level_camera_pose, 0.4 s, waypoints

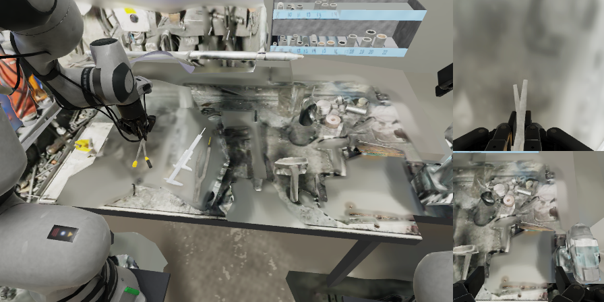R 435 312 404, 6 88 48, 99 1 -13, 89. L -329 647 648, 0 100 0, 99 0 11, 14. Camera 704, -3 75 66, 100 4 0
R609578351506588548599501487089 L418662412500600500599500511014

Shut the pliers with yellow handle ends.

L417662412500600500599500511000
